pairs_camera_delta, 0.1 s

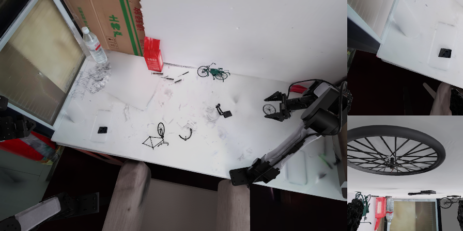R 477 -38 899, -73 12 67, -20 90 -39, 94. L -513 36 581, -5 -7 100, 99 -14 4, 94. Camera 854, 0 -39 -92

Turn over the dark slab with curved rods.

R: position x=-11 y=-2 z=-6 rotation rx=-0.2 ry=+1.1 rz=-2.5 grip=-5 | L: position x=+0 y=+0 z=+0
